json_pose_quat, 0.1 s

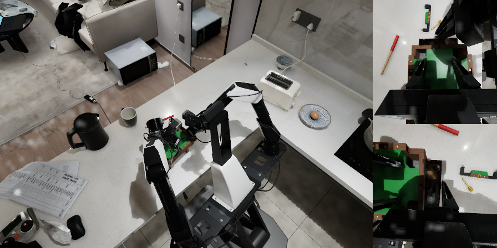R 331 -59 99, 58 4 -81, 2 -100 -3, 9. L 334 19 121, 2 -72 -69, -100 -2 -1, 55. Camera -158 469 1154, 41 -42 -81, -72 -69 0
{"right": {"position": [0.331, -0.059, 0.099], "rotation": [0.018, -0.952, -0.004, -0.306], "gripper": 0.009}, "left": {"position": [0.334, 0.019, 0.121], "rotation": [0.270, 0.655, -0.646, 0.283], "gripper": 0.055}}

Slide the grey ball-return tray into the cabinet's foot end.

{"right": {"gripper": 0.010}, "left": {"position": [0.333, 0.021, 0.118], "rotation": [0.269, 0.659, -0.646, 0.275], "gripper": 0.056}}
